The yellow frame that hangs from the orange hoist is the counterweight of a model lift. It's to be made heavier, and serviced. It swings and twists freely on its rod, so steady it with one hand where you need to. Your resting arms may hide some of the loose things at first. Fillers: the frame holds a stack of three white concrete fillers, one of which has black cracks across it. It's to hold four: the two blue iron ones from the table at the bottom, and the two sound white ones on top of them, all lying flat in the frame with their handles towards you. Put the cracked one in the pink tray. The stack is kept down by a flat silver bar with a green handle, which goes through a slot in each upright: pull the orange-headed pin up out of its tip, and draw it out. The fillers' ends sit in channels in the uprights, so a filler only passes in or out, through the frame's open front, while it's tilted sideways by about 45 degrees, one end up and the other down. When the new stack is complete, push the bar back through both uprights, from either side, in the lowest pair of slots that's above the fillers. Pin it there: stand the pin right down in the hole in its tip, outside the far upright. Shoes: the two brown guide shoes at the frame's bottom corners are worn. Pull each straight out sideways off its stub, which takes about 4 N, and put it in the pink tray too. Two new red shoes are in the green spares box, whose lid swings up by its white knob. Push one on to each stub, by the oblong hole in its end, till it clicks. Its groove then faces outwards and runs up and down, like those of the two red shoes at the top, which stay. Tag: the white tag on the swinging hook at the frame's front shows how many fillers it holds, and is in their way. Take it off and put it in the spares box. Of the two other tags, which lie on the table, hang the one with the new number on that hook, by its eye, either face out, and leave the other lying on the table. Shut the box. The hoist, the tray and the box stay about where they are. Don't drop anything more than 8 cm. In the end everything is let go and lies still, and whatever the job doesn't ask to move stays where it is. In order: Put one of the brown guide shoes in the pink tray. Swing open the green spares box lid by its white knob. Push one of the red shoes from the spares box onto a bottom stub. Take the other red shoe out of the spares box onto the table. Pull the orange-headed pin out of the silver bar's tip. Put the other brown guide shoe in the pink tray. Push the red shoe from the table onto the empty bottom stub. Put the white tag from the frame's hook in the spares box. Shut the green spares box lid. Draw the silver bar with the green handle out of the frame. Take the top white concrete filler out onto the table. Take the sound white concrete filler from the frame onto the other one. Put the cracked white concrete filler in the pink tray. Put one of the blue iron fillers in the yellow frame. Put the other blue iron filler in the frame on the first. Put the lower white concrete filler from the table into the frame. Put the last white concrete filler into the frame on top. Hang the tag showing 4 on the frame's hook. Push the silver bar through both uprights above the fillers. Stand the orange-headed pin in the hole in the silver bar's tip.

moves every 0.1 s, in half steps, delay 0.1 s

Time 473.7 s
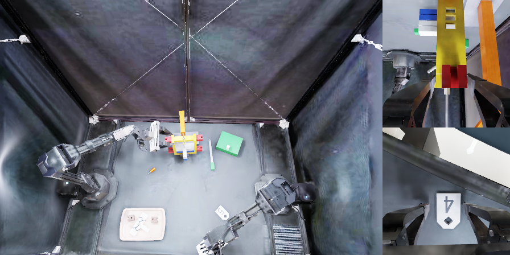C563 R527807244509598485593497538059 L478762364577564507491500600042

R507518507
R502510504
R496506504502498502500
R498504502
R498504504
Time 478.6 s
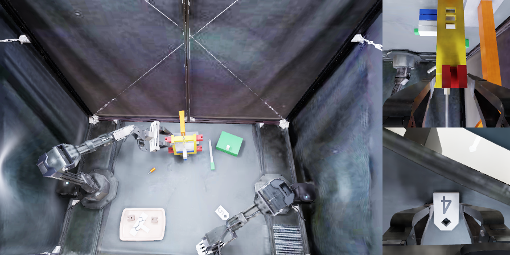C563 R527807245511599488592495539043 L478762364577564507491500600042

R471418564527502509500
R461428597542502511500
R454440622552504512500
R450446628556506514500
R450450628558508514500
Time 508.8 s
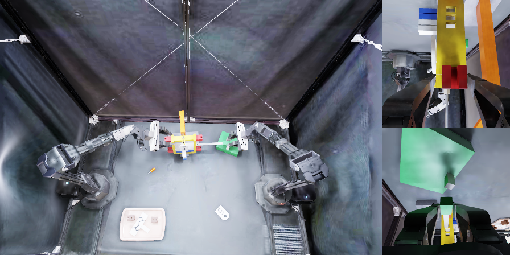C563 R549785370444583498497500600020 L478761364576564507492499600042

R500500500500500500490 L504502498
R500500500 L504502498
L504502498
L506504495
L504504498
R504498500 L504504498
R510498501 L504504498
R514498500 L504504496
R518494496 L504502498
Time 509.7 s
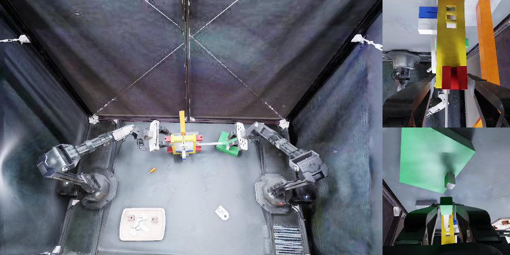C563 R549785370444583498497500600020 L478761364577564507491499600042

R517490492502496502490 L504502498
R513492492 L504502496
R508496497 L504502498
L504502498
L504502498
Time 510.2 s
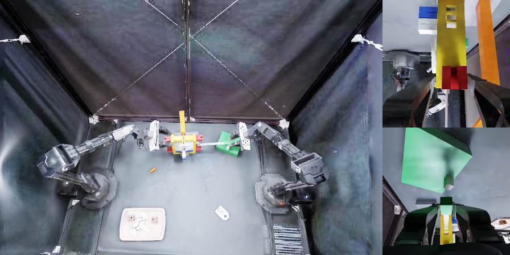C563 R552784370444583498495499600020 L478761364577564507491499600042

L504504498
L504502498
L504504498
L502504498
L504502498
L504502498
L502504498
L504502498
R494502501 L504502498
R488502501 L504502498
R490502501 L502504498
R484504500 L502504498
R482506502 L504502498
R484504502 L504502498
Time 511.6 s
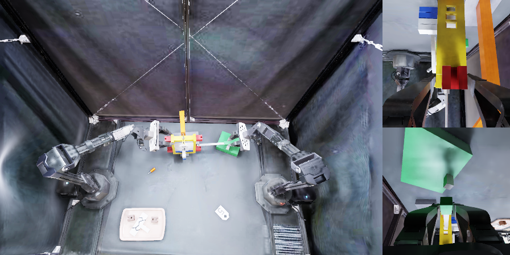C563 R551784370444583499495498600020 L478761364577564507491499600042

R488502503 L504502498
R491502505 L502504498
R493502505 L504502498
R493500505 L504502498
R491500505 L504502498
R492502503 L504502498
R492502503 L502504498
R492502503 L502504498
R493502505
R493502505
R492500503
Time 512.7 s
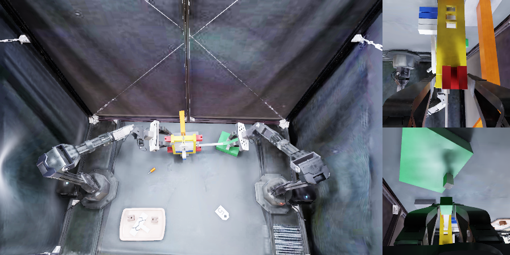C563 R550785370444583498495499600020 L478761364577564507491500600042

R494500503
R494500503
R496500500
R496500500
R496500502
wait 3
R496498502
hold
hold
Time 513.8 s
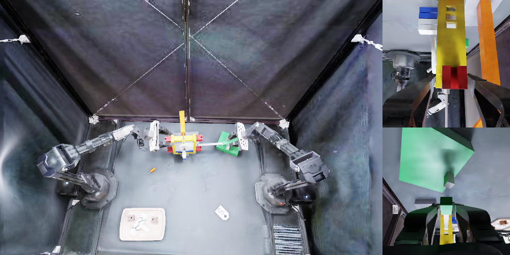C563 R549785370444583498495499600020 L478761364577564507491500600042

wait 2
R494500499
R488500497
R488498497
R486500500
R486500500
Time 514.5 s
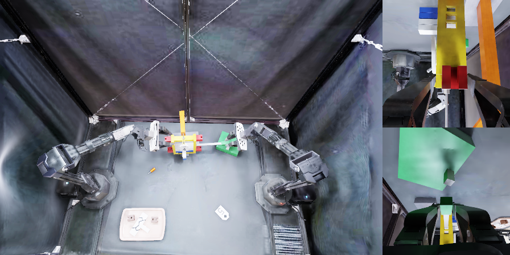C563 R547784370443582498495499600020 L478761364577564507491500600042

R488502499
R488500499
R486500500
R488500499
R488500499
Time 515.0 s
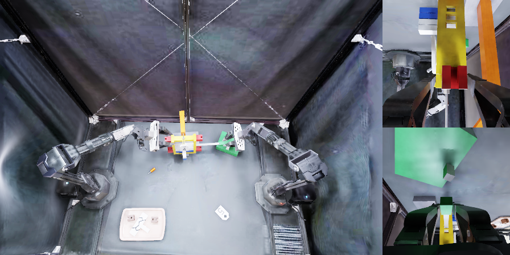C563 R544784369443582498495499600020 L478761364577564507491500600042

R488500501
R490500501
R494502499
hold
hold
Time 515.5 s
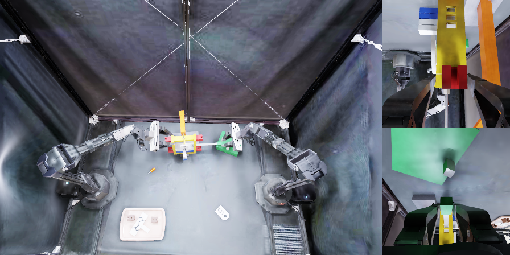C563 R542784369443582498495499600020 L478761364577564507491500600042

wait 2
R482500500
R462502500
R445502496
R439502497
R437502497
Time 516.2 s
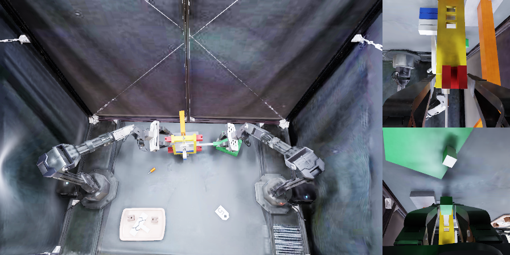C563 R535785369444582498495499600020 L478761364577564507491500600042

R437502497
R445502496
R451500498
R462500498
R470502497
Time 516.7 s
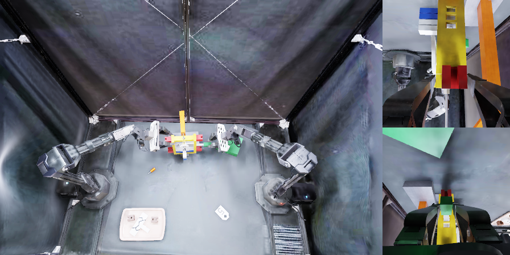C563 R522785368443582498495499600020 L478761364577564507491500600042

R473500497
R474502499
R484500500
R481500496
R477500495
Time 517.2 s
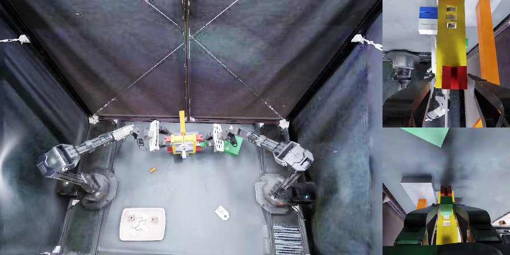C563 R519786368444583498495499600020 L478761364577564507491499600042

R475500493 L502502498
R471496493 L504502496
R469496491 L506502495
R467494490 L506504495
R468492488 L507504493
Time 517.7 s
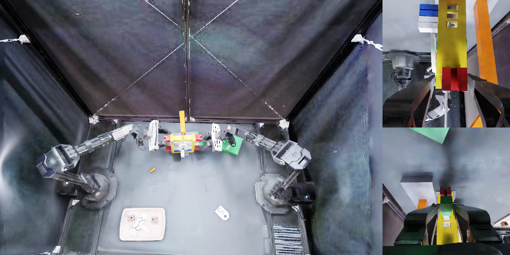C563 R517787369445584498496499600020 L477761365576564508491498600042

R472490487 L507504493
R474490487501498506490 L509506493
R476488485501498506490 L509506493
R476488485501498506490 L509506493
R476490485501498506490 L509506493
R476490485501498506490 L509506493
R476490485 L509506493
R482490484500498502490 L509506493
R488490483502498500490 L509506493
R492488485502498498490 L509506493
R498488486502498496490 L509506493
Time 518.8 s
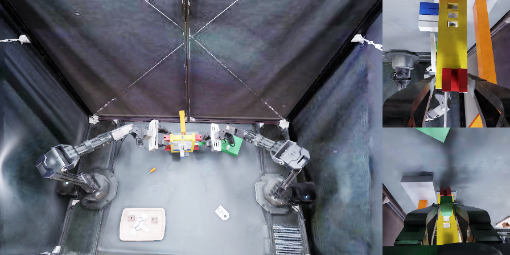C563 R516787369447585499496499600020 L477760365577564508491498600042

R505488487501498494490 L509506493
R507488489501498494490 L507506493
R509490489501498494490 L507504493
R513492492501498492490 L505504493
R517492494503498492490 L506504495
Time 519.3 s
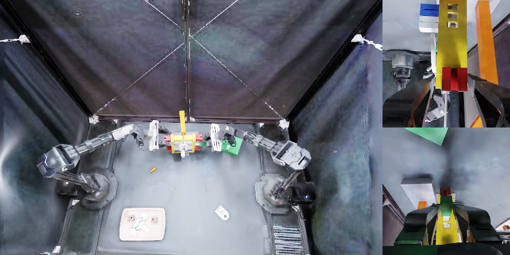C563 R518786369451587499497499600020 L478761364577564507491500600042

R519494494503498492490 L504504496
R522496496503498492490 L502504498
R522496498501498492490
R518498496501498494490
R514498496
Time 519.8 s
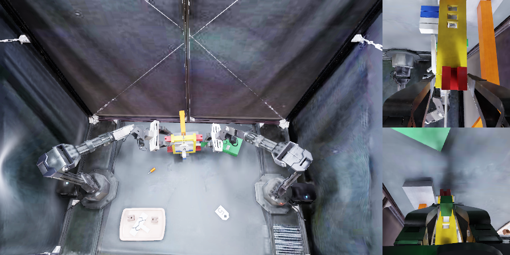C563 R520785368454589500497498600020 L478761364577564507490501600042

R512498497
R510498497
R510500497
R510500497
R510500497
R510500499
R510500497
R510498497
R510500497
R504498498500498496490
R500496498499498494490
R498496498
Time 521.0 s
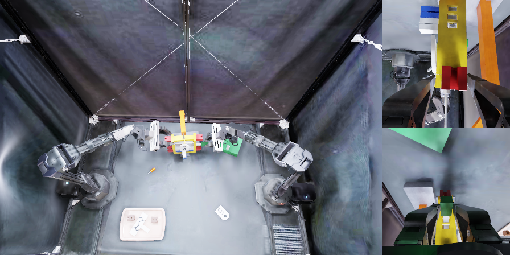C563 R520785368456590500496498600020 L478761364577564507490500600042

R490496497
R486494498502500498490
R488496497
R488494497
R486496498
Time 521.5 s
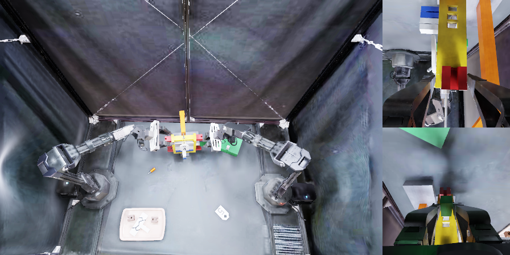C563 R518784368458591501496497600020 L478761364577564507490500600042

R484496498
R484500498
R481498496
R481498494
R481498496498500502490
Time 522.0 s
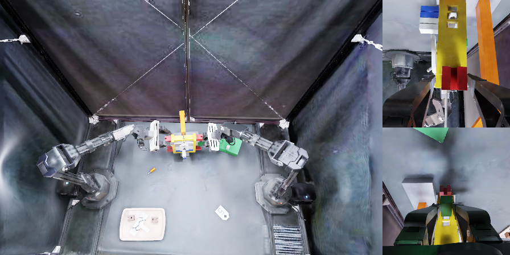C563 R516785369458591501496497600020 L478761364577564508490500600042

R481498496
R483498496
R490496497
R496498496
hold
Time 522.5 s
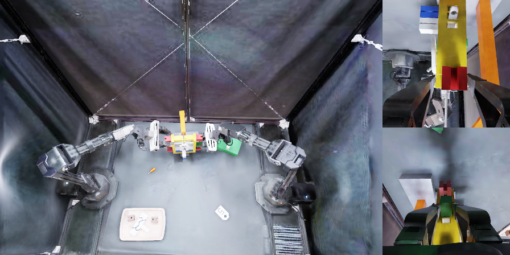C563 R513785368458591500496498600020 L478761364577564507490500600042

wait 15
L500500500500500500519
L500500500500500500519
L500500500500500500516
R503498506 L498496504
R505498507 L498496502
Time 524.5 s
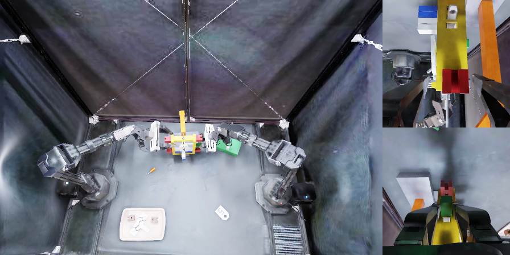C563 R512785367458591499495498600020 L478762364577564507491500600059

R505500507 L498496504
R505498507 L498496502
R505498507 L480482500
R505500507 L464468500
R505498507 L446452500500498500487
R505498507 L436444507500494498487
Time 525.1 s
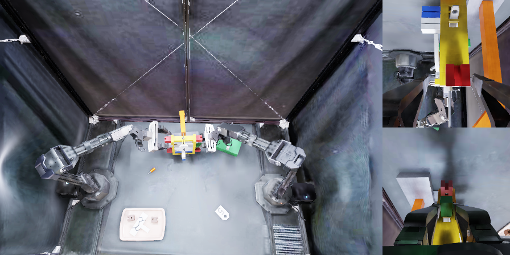C563 R512785367458591499495498600020 L475759362576564506492501600056

R505498507 L440452523496478480492
R505498507 L448460540492462463500
R505498507 L452480558493444457500
R505498507 L451494568493432457500
R503498506 L449524564504430481500
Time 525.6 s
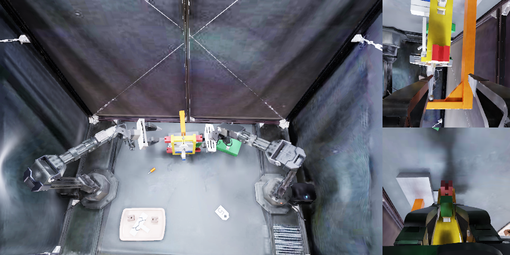C563 R512785367458591500495498600020 L465751368585548522471507596046

R503498506 L446544556511428507500
L457564527522444534500
L462574506530458551500
L466588482517468564500
L466600466504470570500
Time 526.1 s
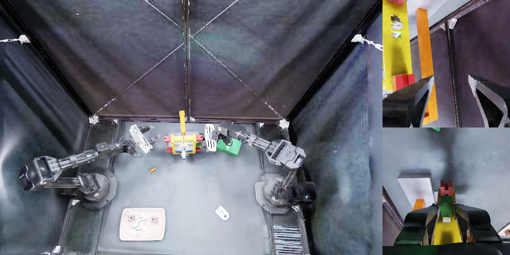C563 R512785368458591500496498600020 L456763375560551562435485575046

L470600445477474565500
L476588434462476559500
L482574428447480550500
L487568421441482547500
L489558419434484540500
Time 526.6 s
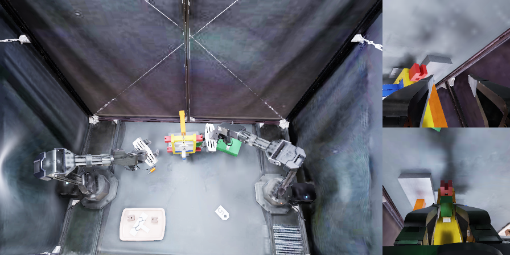C563 R512785368458591500496498600020 L450784362517584552437468571046

L492554416432488536500
L493546422431488530500
L492540426431486526500
L495530442442486521500
L497520456453488515500
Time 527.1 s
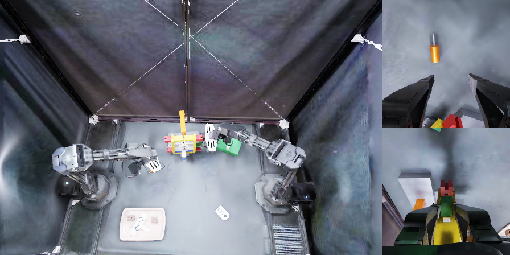C563 R512785368458591500496498600020 L447798342486599500438491578046

L501508478473492507500
L504500496488494501500
L503494506
L503494508
L501494510
